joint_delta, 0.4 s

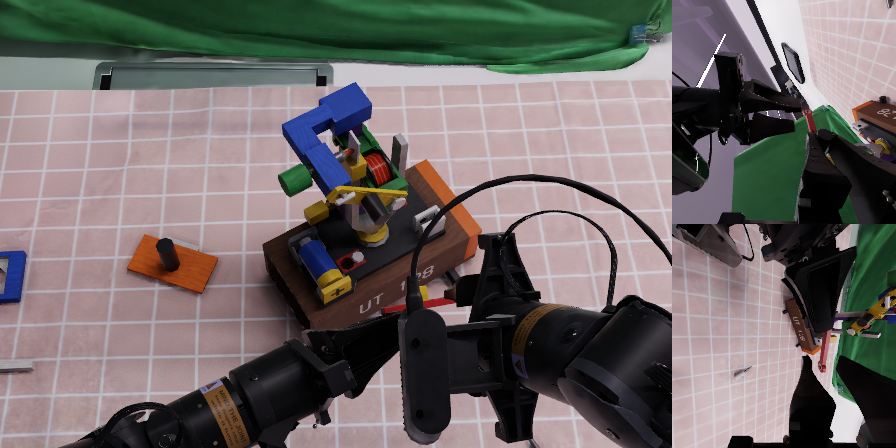R joints 43 76 -67 -11 52 -53, 270 -77 232, 48 28 -83, 84 11 53, 39. L joints -41 88 -31 25 -52 103, 269 -22 209, 50 -86 -8, 38 30 -87, 15. Camera -1 14 861, 49 1 -87, 3 -100 0

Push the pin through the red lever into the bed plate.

R471414540528553558500 L488556425385632438485
